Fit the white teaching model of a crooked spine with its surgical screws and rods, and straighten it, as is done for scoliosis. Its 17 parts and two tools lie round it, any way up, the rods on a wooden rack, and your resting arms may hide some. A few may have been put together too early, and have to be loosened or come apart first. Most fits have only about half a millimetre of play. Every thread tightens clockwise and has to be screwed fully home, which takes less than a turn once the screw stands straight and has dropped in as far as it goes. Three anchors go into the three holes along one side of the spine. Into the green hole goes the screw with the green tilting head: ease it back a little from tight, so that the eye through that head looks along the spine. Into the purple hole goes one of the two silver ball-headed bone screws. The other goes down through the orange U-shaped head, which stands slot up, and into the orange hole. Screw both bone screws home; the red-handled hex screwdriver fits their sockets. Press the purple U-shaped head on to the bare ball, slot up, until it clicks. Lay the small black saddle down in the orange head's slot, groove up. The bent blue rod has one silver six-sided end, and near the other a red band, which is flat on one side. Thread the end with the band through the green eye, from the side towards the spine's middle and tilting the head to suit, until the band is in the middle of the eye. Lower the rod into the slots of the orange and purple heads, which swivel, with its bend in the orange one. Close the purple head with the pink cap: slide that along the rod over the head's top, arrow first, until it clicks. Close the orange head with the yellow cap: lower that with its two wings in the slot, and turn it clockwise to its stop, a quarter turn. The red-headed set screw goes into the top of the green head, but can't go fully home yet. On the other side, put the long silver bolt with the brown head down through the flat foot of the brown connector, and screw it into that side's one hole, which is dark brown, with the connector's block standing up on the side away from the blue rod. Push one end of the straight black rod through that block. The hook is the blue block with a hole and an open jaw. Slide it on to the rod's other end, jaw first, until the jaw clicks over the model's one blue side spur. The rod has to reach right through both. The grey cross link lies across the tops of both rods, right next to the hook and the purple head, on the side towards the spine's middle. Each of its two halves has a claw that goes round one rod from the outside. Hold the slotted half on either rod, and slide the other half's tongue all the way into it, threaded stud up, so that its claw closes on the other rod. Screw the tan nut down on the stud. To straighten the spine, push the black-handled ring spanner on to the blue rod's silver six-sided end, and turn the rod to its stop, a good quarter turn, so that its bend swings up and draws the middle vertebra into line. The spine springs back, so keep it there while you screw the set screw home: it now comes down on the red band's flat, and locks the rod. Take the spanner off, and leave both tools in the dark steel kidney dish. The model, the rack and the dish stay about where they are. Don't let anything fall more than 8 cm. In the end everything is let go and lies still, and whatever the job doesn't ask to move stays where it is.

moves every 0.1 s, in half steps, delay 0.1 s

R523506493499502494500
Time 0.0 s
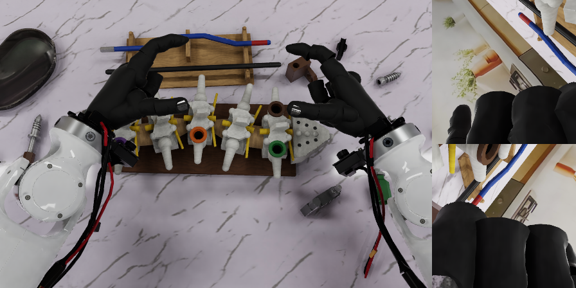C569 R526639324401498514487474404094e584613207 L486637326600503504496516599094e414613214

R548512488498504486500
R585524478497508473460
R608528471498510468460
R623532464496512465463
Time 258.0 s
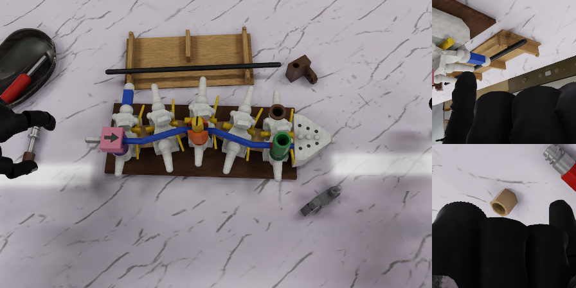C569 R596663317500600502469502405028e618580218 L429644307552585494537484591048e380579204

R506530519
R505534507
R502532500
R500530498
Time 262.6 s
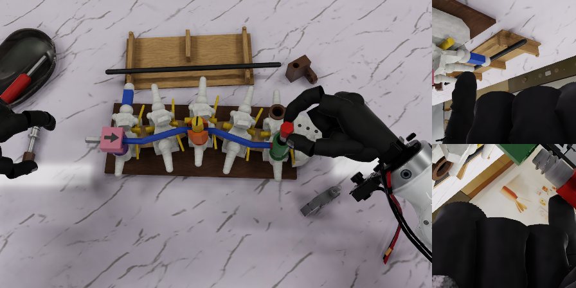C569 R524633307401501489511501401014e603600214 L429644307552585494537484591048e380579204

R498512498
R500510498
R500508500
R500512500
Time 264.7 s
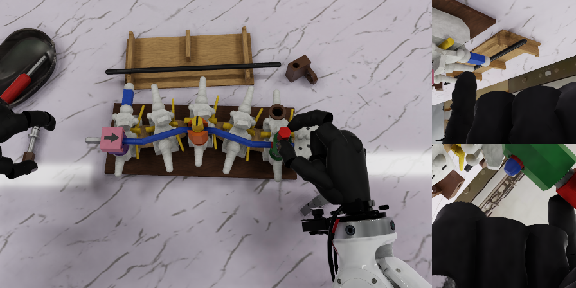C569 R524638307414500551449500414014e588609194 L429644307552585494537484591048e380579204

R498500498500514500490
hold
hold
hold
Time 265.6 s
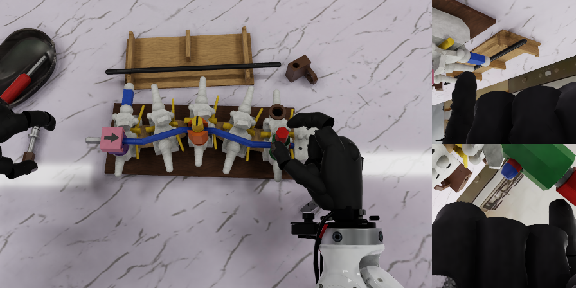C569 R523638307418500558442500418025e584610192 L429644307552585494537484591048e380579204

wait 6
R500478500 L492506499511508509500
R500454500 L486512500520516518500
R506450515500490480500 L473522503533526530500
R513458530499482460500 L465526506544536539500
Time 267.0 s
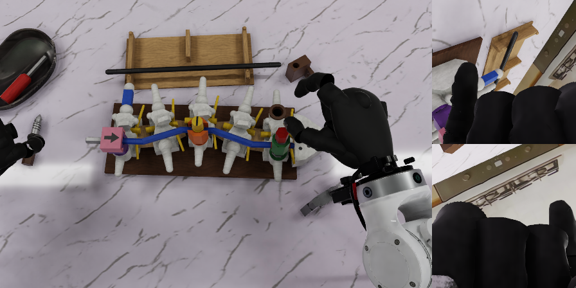C569 R528631318419546536471521407029e602600206 L418653308511594531581473552029e379578208

R528542566499464423500 L459528505549540546500
R528548568499464423500 L459528505549540544500
R530550570499466421500 L467526504542534537500
R528552570499464423500 L471522505533526530500
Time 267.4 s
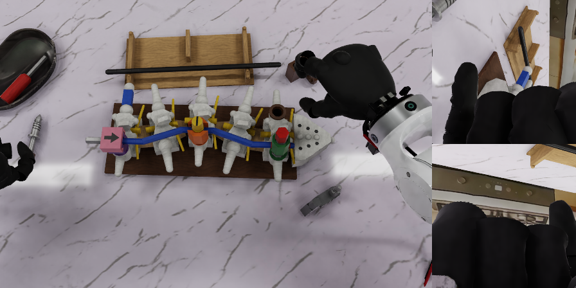C569 R533641328445581518506526404029e607595223 L412657309497581559597488521029e379579211

R524550569501466428500 L482516502524520521500
R524550567500468430500 L486510502516514516500
R518542554499472439500 L494506501507506507500
R517534546498478449500
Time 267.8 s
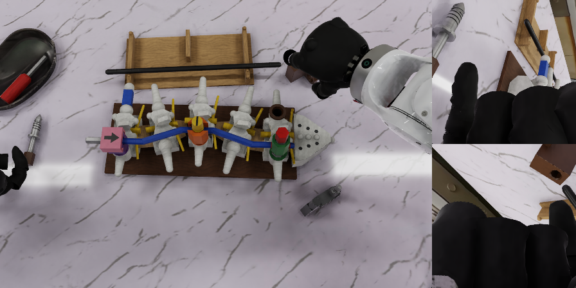C569 R538652341490599509540513409029e603593240 L408660309495570571600500507029e380581212

R510524533498484464500
R507518525499488474500
R505510513500494486500
R501502506
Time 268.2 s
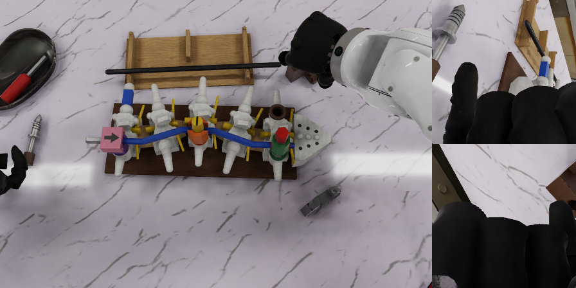C569 R541657346513599509552501414029e597592249 L408660310495569572600500507029e380581212

R500500502
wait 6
R490506515500500502500 L510512499488510501500
R483512528498500504500 L519522496478518499500
R478518532 L522524505474520499500
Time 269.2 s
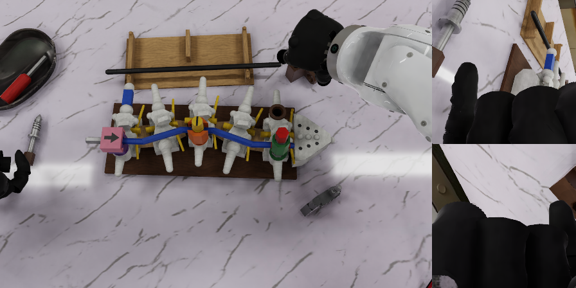C569 R539658349513599508552500415029e595592251 L409662308499574567600500502029e381582214

R484520530498498502500 L521526507472522501500
R492524517 L515526512484514500500
R501526508 L506524517496504500500
R504528502 L501528510
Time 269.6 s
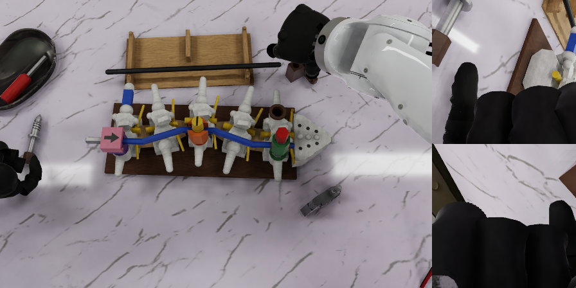C569 R536662353512599507553500415029e590593255 L413668309506583555599499490029e385588223

R500526500 L501528508e509506525
R500516498 L499516506e502498518
R500508498 L498506500
R500502500500500502475 L496500502500500502477
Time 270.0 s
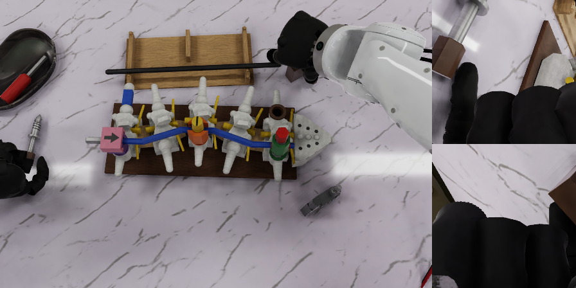C569 R537666354512599507553499415029e588594256 L414672310507583555599499489029e387589227

R500500500500500502475 L498500500500500502477
R498500500498500500492 L498500500500500502493
R498500500500500500492
R500500500500500500492
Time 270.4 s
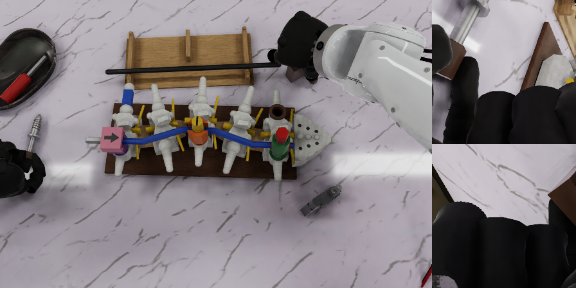C569 R537666354512599507553499415018e588594256 L413672310506583555599500489014e386589227

hold
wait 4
R500478500 L500476500
R500456500 L500454500
R496438498498504514490 L511436505496496498490
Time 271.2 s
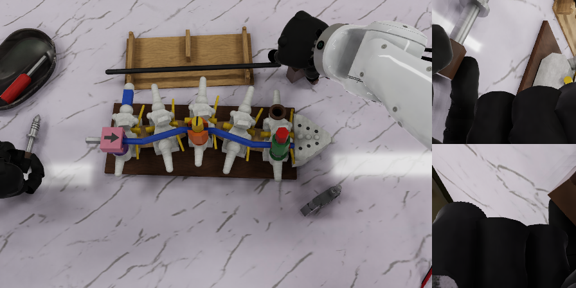C569 R537664353513599506553498415018e589594255 L413669310506584554599500490014e385587226

R493434491495508526490 L526432505492492497490
R494448479489516545490 L556422507482480496490
R488460468484522563490 L578414507472472495490e469442486
R490472463482526570490 L600412508468468494490e478454495
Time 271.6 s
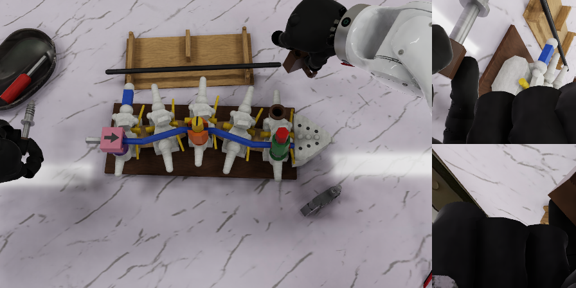C569 R535652350487599499545505411018e595593251 L420655312501589545600497503014e380579222

R491474461481528574490 L606418509466466494490
R493476459481528574490 L620428510463462492490
R493478459481526572490 L625440515461458491490
R493486459479526572490 L635442518461456489490
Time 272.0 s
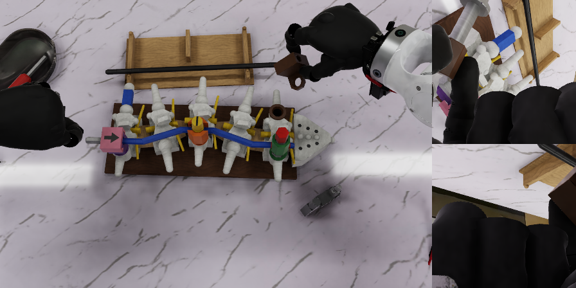C569 R532645342437577494522511403018e598597239 L440642313495599516594499534014e380578223

R491494457479526572490 L633442520461454487490
R491506461480524564490 L636440522457452489490
R490514465483520556490 L649436520451448488490e582554602
R493524475489514541490 L663434517445444487490e598542622
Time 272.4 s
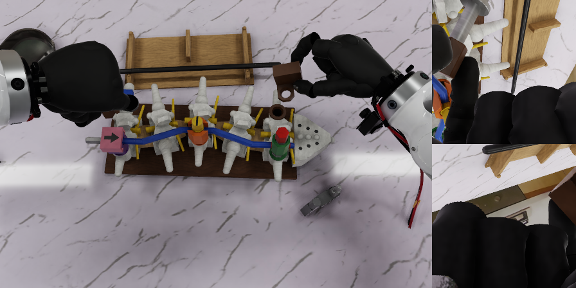C569 R530643334407537500502503400018e597603229 L461634317501600491579505560014e392593231

R496534481490510529490 L670434510441444489490e617534631
R499536492494506515490 L668434508439446489490e636526625
R500536498 L658436511447450490490e638510609
R500522502 L635468518457456489490
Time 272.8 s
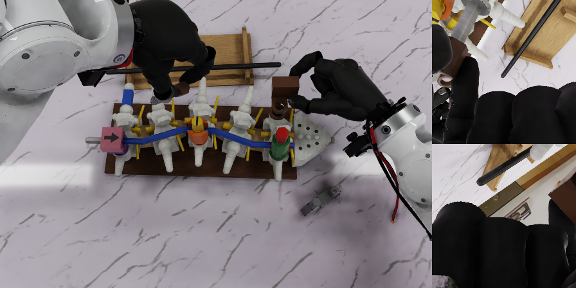C569 R529650331402520504496498400018e592607226 L494622320521586454548532582014e415600253

R498506502 L621500518461458491490
L591534511466466494490
L574548507474476495490
L546546505482482496490
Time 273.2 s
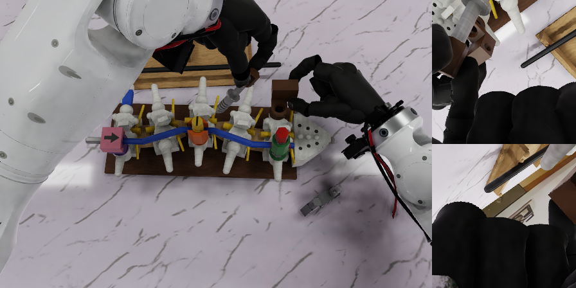C569 R529651331402520504496498400018e591608226 L512625323537574444530547583014e432600261

L534534502488488499490
L518516502494494499490
L508506499
L502498502
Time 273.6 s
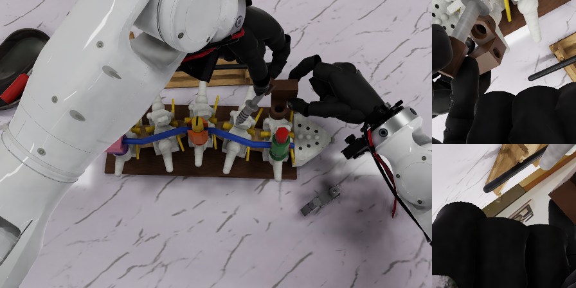C569 R529651331402520504496498400018e591608226 L517630323541570442525553581014e438601261

hold
R500502500505500505490
R500504500509500511490
R502512500507500509490
R504516502503500504490
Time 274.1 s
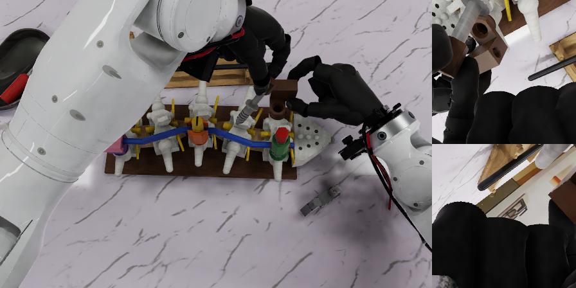C569 R529651331401514504496502400018e589609227 L517630323542570441525553581014e438601261

R504510502
R502504500
hold
hold
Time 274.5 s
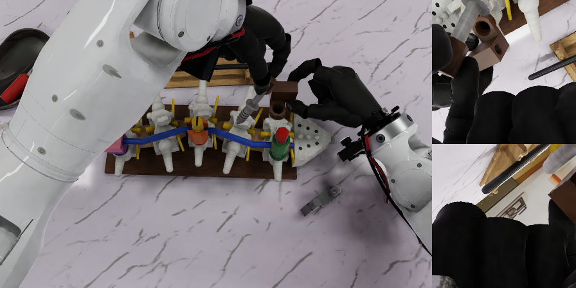C569 R529652332401514505496503400018e588609228 L517630323542570442525553581014e437602261

L504498500509492491490
R502500498 L508498501518484484490
L509500495525478477490
L511498495530474471490
L511498491532472470490
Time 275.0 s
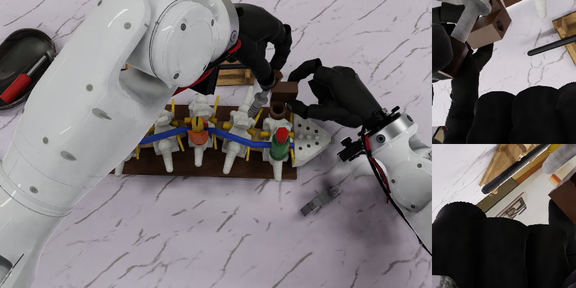C569 R529652331401514504496503400018e588609228 L519629325558570459520536591014e435607252

L511500489532472470490
L513502490530474469490
L511504489528474471490
L511510489521480478490
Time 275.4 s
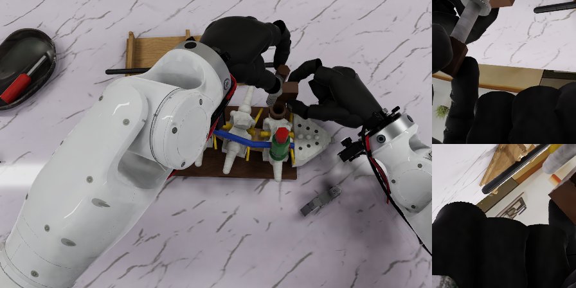C569 R529652331401514504496503400018e588609228 L522627326578561490505509599014e433616235

L509516489514486486490
L505524493507494493490
L505532493
L503520494
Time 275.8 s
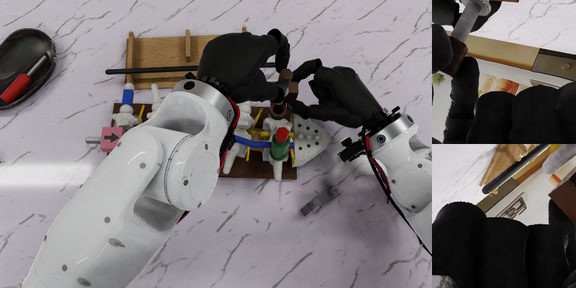C569 R529652331401514504496503400018e588609228 L523630325584554503497500600014e435618225

L502508496
L502500496
L502500496
L502500496
L502500496
L502500496
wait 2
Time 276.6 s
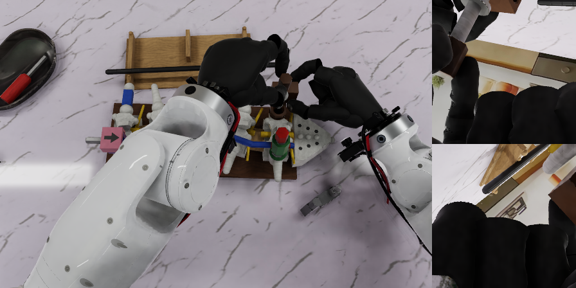C569 R529652331401514504496503400018e588609228 L523631324584554502497500600014e435618224

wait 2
L502510500
L502520502
L502524500
L500522500
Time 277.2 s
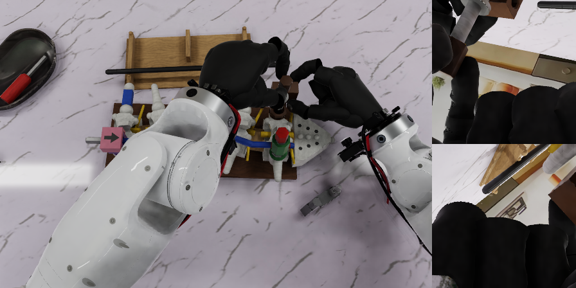C569 R529652331401514504496503400018e588609228 L523634325584554502497500600014e435618224

L500518500
L500518500
L500516500
L500518500
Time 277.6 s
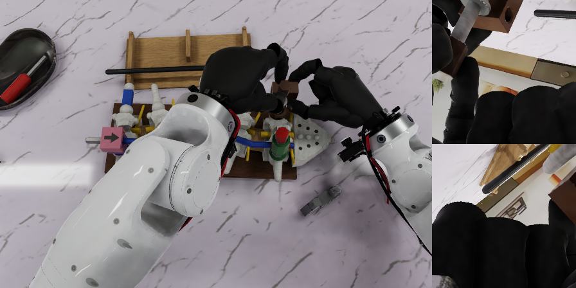C569 R529652331401514504496503400018e588609228 L523636324584554502497500600014e436619224

L500520500
L500520500
L500520500
L500522500
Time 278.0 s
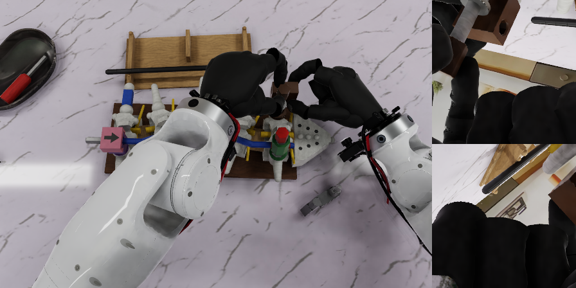C569 R529652331401514504496503400018e588609228 L523640324584554502497500600014e436619223

L500514500
L500508500
hold
hold
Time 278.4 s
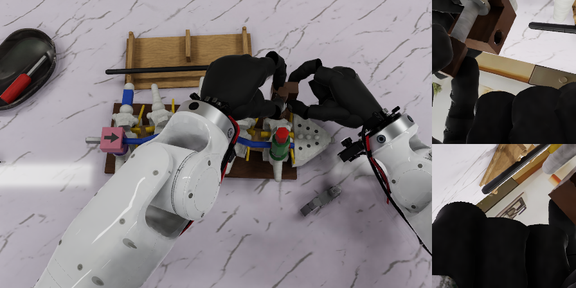C569 R529652331401514504496503400018e588609228 L523641325584554502497500600013e436619223

hold
L500502500500500498521
L500502500500500498521
L500502500500500500513
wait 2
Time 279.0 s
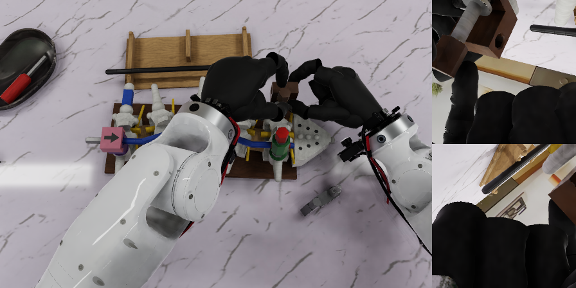C569 R529652331401514504496503400018e588609228 L524642324584554502497500600026e436619223

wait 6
L500500500498500514500
L500500500499500526500
L508492497501502544500
L508496497499500558500
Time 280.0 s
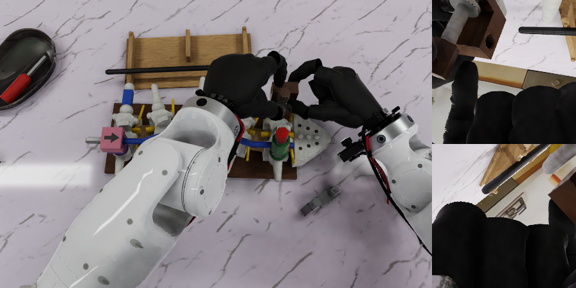C569 R529652331401514504496503400018e588609228 L522643325575566502496501600026e437618227

L514488498501502563500
L515490496499504562500
L514492498500504554500
L512494499501502544500
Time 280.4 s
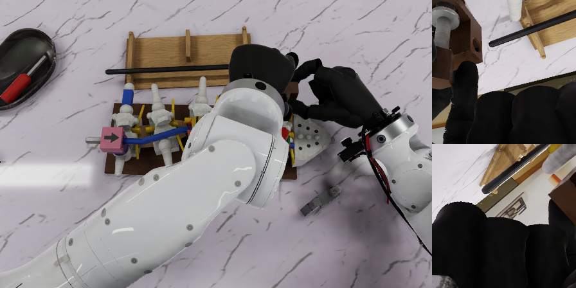C569 R529652331401513504496503400018e588609228 L523643324535594501495501600026e441613243

L510498499500500532500
L508500499499502524500
L504502498499502512500
hold
